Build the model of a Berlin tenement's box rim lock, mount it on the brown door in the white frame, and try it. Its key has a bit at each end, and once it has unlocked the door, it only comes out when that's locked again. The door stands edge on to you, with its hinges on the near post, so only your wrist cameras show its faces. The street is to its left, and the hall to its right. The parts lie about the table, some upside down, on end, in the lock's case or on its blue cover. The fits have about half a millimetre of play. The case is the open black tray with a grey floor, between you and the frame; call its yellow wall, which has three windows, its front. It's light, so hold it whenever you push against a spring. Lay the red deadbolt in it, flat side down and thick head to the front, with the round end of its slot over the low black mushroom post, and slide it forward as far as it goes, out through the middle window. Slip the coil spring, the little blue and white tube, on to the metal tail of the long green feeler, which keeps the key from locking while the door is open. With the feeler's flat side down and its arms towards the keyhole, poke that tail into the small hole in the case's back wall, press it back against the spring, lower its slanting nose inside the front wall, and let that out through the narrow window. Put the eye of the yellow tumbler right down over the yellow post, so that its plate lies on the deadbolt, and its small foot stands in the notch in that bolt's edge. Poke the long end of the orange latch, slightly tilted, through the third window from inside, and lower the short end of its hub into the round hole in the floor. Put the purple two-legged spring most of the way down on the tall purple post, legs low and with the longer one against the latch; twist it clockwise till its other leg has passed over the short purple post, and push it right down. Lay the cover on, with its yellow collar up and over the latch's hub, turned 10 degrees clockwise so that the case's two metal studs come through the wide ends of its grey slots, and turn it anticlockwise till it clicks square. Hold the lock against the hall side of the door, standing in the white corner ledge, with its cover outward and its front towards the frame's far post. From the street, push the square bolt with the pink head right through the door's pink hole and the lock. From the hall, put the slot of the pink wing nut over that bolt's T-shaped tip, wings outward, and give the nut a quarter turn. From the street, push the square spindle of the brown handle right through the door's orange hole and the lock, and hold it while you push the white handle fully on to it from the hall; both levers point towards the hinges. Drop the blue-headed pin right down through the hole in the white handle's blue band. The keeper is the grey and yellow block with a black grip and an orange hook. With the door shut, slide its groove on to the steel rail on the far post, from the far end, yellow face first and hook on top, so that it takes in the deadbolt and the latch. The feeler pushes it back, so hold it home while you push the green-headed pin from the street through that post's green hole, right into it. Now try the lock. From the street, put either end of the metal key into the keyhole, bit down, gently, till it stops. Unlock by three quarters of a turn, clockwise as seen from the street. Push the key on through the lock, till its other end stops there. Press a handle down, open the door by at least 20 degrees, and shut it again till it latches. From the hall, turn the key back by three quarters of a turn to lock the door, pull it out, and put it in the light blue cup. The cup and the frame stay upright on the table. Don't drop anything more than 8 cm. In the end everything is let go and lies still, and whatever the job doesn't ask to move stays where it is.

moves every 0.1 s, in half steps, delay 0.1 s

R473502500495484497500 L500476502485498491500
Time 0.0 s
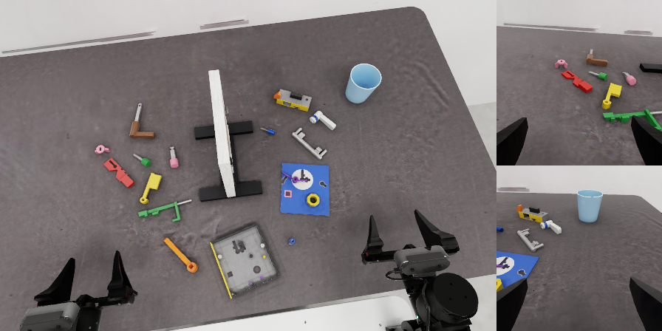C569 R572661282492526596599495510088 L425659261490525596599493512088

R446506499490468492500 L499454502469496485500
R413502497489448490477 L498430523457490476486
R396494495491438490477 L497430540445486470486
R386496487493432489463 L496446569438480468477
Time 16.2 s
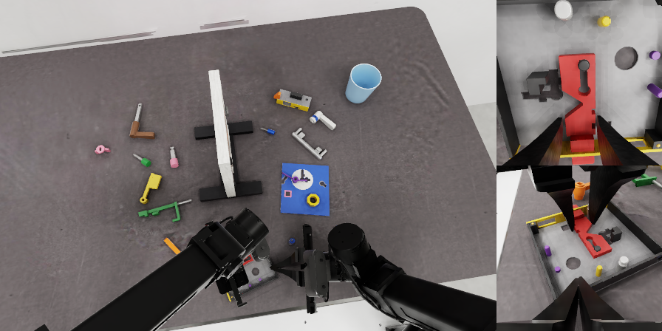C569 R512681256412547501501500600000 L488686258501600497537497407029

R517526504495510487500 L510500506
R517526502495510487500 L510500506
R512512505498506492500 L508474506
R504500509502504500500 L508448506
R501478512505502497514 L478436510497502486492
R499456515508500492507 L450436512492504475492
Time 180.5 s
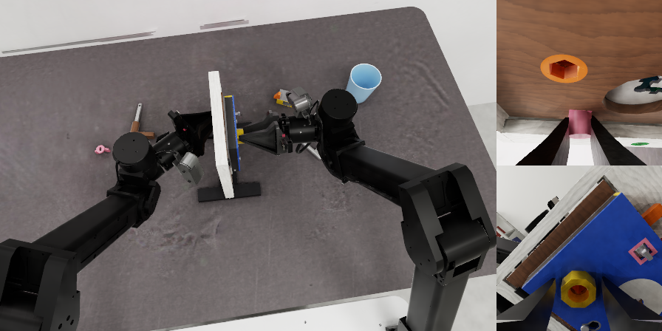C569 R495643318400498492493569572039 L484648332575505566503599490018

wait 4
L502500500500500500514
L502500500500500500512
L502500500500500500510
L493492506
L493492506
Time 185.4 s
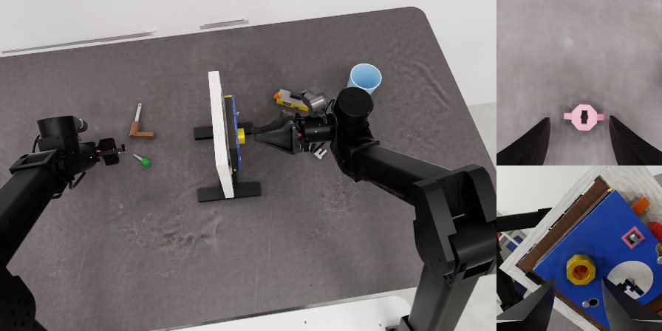C569 R502643318400499491493570571039 L406684327488585551598502519050

L504514507
L503512505
L505510503
L504508501500502500460
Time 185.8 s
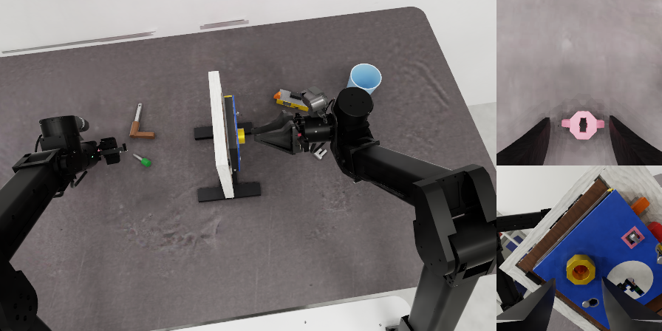C569 R502643318400499491493570571039 L406685328489585551598501519050

L504508501500502500460
L504508499498504499463
L506508499498504499468
L503508497498502499468
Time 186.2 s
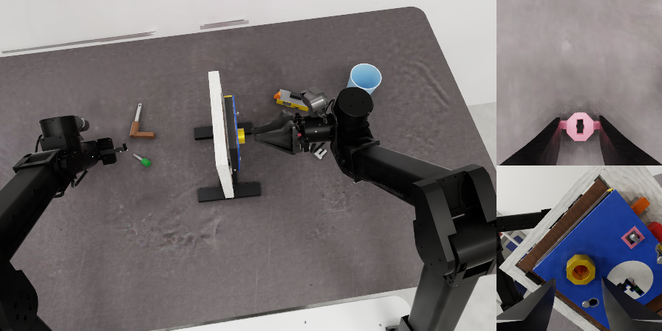C569 R502643318400499491493570571039 L406685328489585552598502518032

L503506497498500499468
L503506497
L503506497
L501506498
L501506498
L501506496
L501504496
L501504498
L503504497
L501504498
L501504496
L501504498
R505502472508504500500 L503474497
R509506444516510498500 L507446494501502498490
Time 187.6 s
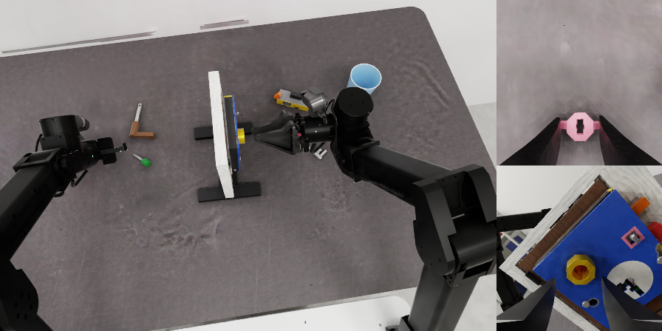C569 R502644317400500492494570571039 L407685328489585551598501518032

R506510416530514497491 L550448486512502474490
R501518403540518494491 L592452488530502454490
R474534410545516491490 L615460482533504440490
R445542421551514489494 L616458476532506437490
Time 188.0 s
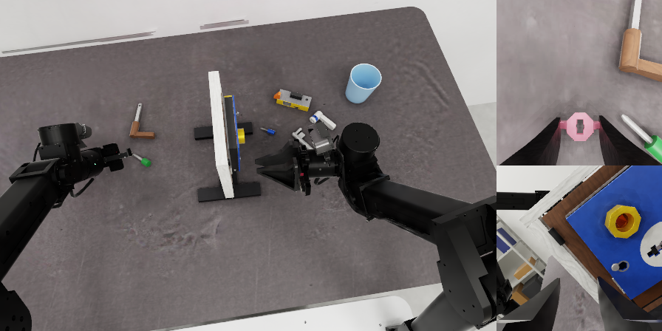C569 R504647302400503498500560580031 L416682323503585553598486517032

R425546430552510487492 L607448467528506439490
R420542433552508487495 L602444461526508440490
R424540434555508489493 L595444450521512443490
R429542431554506487495 L590442441520514446490
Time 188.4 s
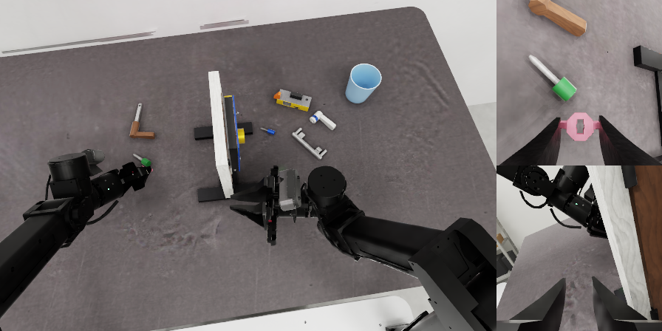C569 R489657284401512506509529595021 L440679311542568560581442509032

R443540436549506488500 L582442432517516451490
R455532443543504489500 L577444427513518452490
R461522468529504493500 L569446419509522454490
R460512487517504496500 L563448414508522457490
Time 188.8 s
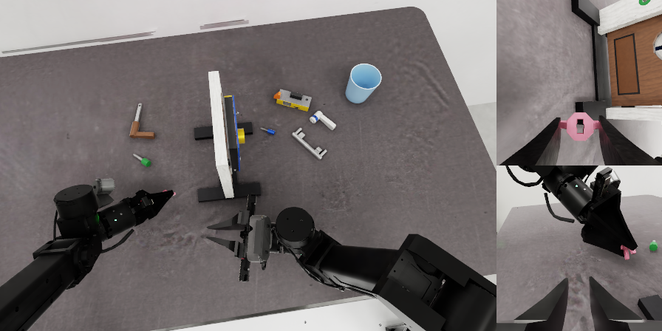C569 R477665271402517510510499599017 L456673294568549555557418501032

R477504499508504498500 L553452421510520465490
R492500500 L542456430509520471490
L528460448509516479490
L521466460508512484490
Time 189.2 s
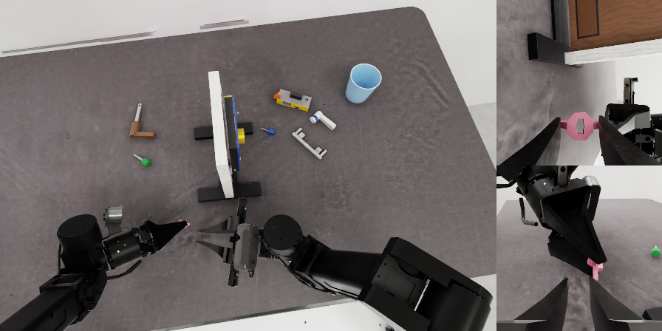C569 R473666271402518513512493599017 L465669278583533545538408498032

L510474483510506491490
L502478501512502497490
L499480511513500501490
L499482511513498503490
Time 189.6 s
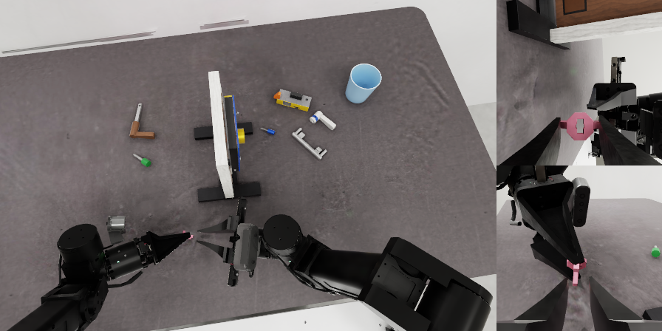C569 R473666271402518513512493599017 L468667272588527540531405497032

L499482511513498503490
L499482511513498503490
L498488509509498502490
L498494507
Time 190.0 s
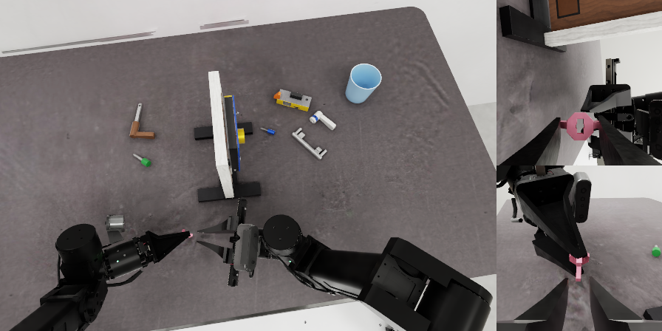C569 R473666270402518513512493599017 L468666272587526541531405494032

L499496504
hold
hold
hold
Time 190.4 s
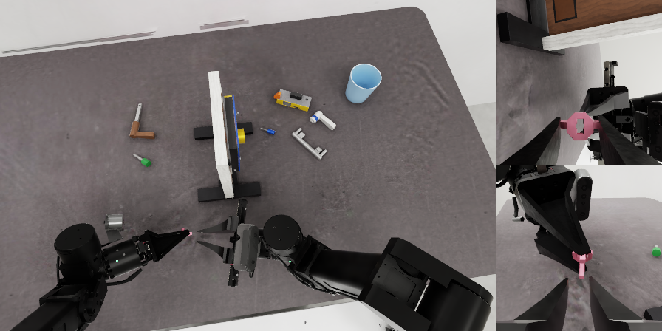C569 R473666270402518513512494599017 L468665273587526542531405492032

hold
R485506506498502500500
R468512512498504500500
R467512510
R475508506
R484506504
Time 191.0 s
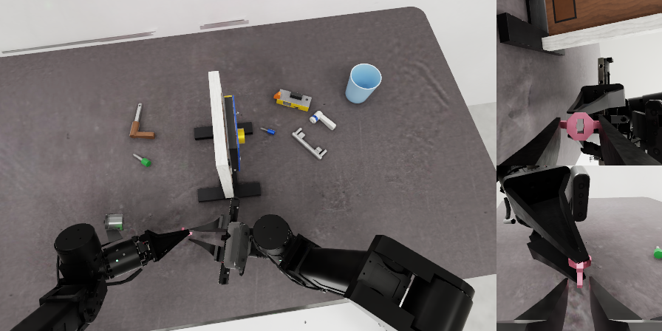C569 R469667272403518514513494599017 L468665273587526542532405492032

R490506502
R497506503
R499504502
R498504500498500500482
